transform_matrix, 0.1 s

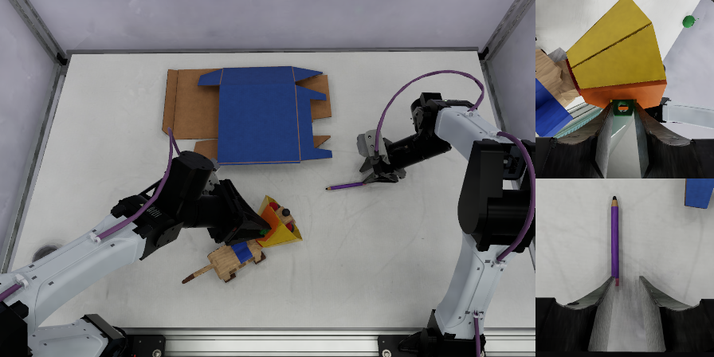R 375 -214 27, -8 77 -64, 99 16 7, 25. L 217 21 132, 23 -71 -67, 38 -57 73, 21. Camera -25 -3 869, 42 1 -91, 0 -100 -1
right matrix: -0.151 0.985 -0.077 0.375 0.622 0.156 0.767 -0.214 0.768 0.068 -0.637 0.027; gripper: 0.025
left matrix: 0.898 0.377 0.228 0.217 0.418 -0.566 -0.710 0.021 -0.138 0.733 -0.666 0.132; gripper: 0.021

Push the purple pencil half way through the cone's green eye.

right matrix: -0.098 0.989 -0.110 0.363 0.611 0.147 0.778 -0.212 0.785 0.009 -0.619 0.018; gripper: 0.026
left gripper: 0.014
